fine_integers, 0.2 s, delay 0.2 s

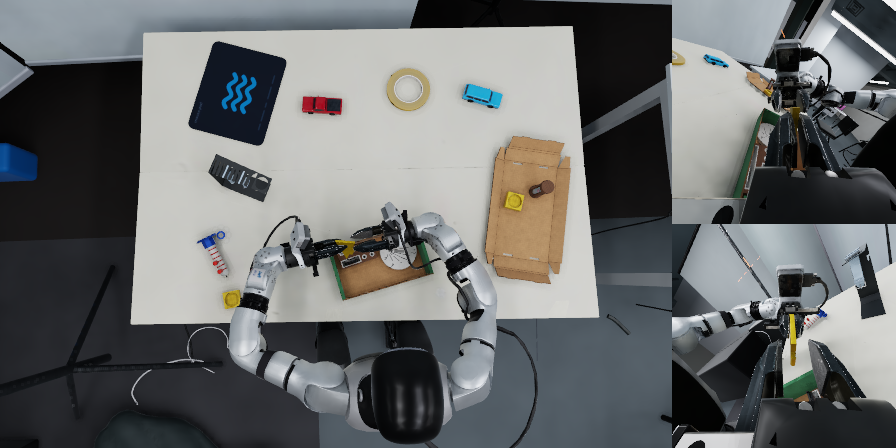R 296 61 164, -16 99 4, 80 15 -57, 28. L 290 94 165, 18 -98 3, -82 -13 55, 6. Camera 224 109 1222, 11 0 -99, -4 -100 0
29644,6098,16422,-13279,-8359,-6292,2775,29048,9436,16525,14827,-6307,9223,581

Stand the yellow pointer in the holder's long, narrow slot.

29380,6586,16267,-13256,-8405,-6181,2800,29050,9437,16529,14828,-6309,9226,0
